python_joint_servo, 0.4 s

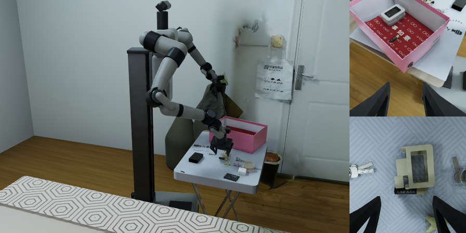R joints 18 47 -16 -115 -27 29 -55, 370 -194 38, 10 33 -94, 95 -32 -1, 63. L joints 9 96 -26 -108 35 -28 -42, 359 283 207, 22 -75 -62, -96 -28 -1, 39. Torso joints 706. Base. Camera 300 -1828 837, -10 93 -34, 99 11 0
right.servo_j([0.323, 0.826, -0.277, -2.014, -0.473, 0.513, -0.963])
right.gripper.move(0.063)
left.servo_j([0.150, 1.670, -0.452, -1.893, 0.617, -0.482, -0.730])
left.gripper.move(0.039)
torso.move(0.706)
base.move(0.000, 0.000, 0.000)

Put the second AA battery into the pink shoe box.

right.servo_j([0.301, 0.754, -0.290, -1.888, -0.507, 0.432, -0.931])
right.gripper.move(0.062)
left.gripper.move(0.040)
base.move(0.000, 0.000, -0.001)
